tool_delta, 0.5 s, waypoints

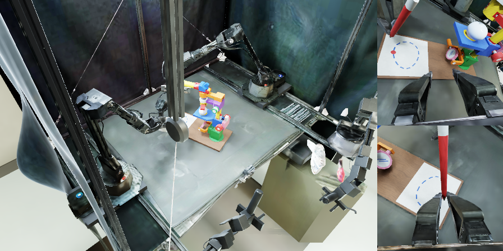R -75 936 1070, -7 65 -76, -100 -8 2, 7. L -44 916 924, 65 47 60, 76 -42 -50, 38. Camera 1017, 0 71 71, 100 0 0

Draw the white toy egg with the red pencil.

R480471459496453494493 L500500500500500500499
